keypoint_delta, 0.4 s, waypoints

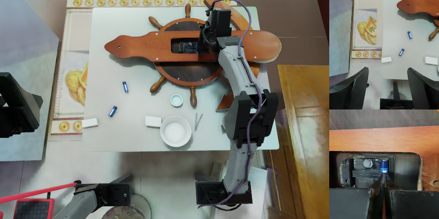R 152 704 450, -17 74 65, 98 21 2, 0. L -273 334 99, -7 61 79, 100 8 3, 63. Camera 768, 1 97 23, 100 -1 0

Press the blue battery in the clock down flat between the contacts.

R499482503502506494502506494 L500500500504501501495500500
